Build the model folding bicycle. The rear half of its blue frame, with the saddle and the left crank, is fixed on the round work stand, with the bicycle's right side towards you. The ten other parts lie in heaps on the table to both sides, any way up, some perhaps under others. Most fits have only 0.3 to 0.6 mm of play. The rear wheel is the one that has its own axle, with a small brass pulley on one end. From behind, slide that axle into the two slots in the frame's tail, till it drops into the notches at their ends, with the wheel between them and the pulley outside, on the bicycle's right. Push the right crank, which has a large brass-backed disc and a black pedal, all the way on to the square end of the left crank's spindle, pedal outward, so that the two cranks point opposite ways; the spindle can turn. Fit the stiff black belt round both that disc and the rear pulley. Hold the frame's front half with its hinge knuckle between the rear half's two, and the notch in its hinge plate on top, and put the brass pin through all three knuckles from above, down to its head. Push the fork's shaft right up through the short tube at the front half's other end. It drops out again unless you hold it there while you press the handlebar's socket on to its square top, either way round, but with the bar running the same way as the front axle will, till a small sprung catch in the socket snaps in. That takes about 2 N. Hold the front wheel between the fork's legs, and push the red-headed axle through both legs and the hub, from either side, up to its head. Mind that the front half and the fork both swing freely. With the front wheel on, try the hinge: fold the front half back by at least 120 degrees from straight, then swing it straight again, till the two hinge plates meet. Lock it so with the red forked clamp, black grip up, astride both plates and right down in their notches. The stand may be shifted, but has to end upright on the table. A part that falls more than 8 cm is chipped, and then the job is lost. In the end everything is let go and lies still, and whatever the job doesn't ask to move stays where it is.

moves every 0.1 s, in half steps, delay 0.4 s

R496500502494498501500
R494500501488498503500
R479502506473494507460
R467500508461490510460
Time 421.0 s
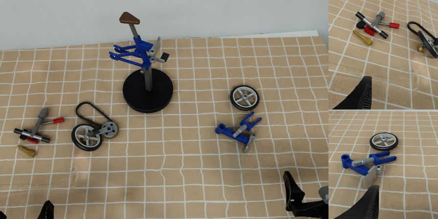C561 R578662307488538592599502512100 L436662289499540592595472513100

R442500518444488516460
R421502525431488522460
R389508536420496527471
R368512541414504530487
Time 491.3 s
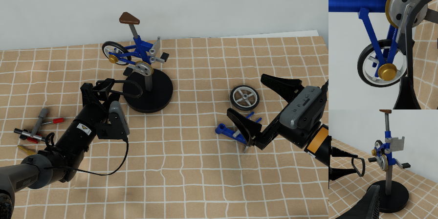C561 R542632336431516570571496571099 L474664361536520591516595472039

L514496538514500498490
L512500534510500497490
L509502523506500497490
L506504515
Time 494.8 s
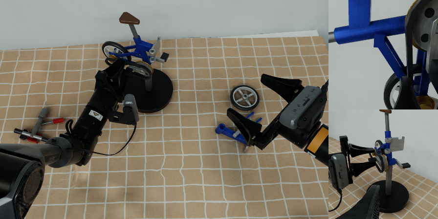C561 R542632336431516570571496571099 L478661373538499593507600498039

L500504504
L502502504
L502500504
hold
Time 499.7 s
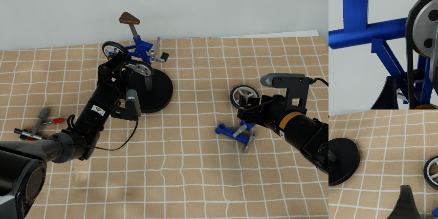C561 R552655347478566572597523509049 L480661376538501592506600497062

R520556498435552509500
R518550498440546511500
R516544498444542512500
R513536495450534512500
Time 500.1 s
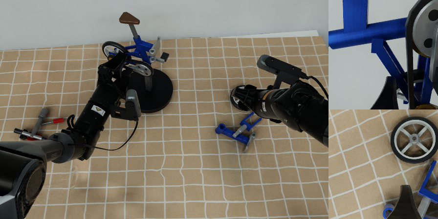C561 R556666350500590544592518466049 L480661376538501592506600497062

R509530495456528513500
R505520493469518511500
R503514490477512507500
R501506490485506504500
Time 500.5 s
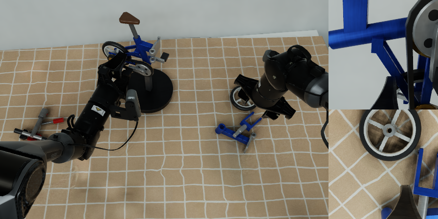C561 R559674352501599514578508438049 L480661376538501592506600497062

R501502492492502501500
R501498492
R501498492
R501498492
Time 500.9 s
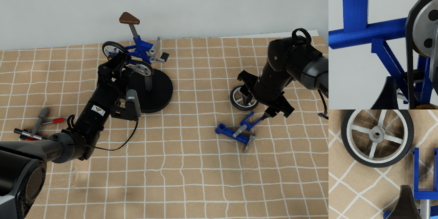C561 R560678353497600499570501429049 L480661376538501592507600497062

R501500492
R501500494
hold
hold
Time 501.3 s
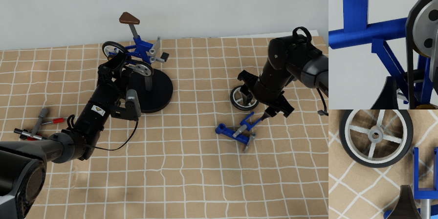C561 R560678353496600497570501428049 L480661376538501592507600497062

hold
hold
hold
R494516497494496495500
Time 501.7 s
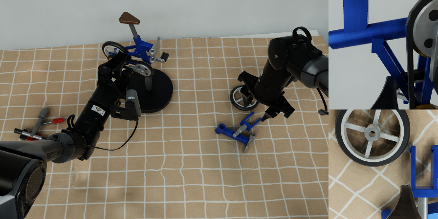C561 R560678352497600496570499428049 L480661376538500592507600497062

R490534497489492489500
R491544495487494486500
R495544493489494489500
R500536496493498491500
R502530498497498494500
R502522500
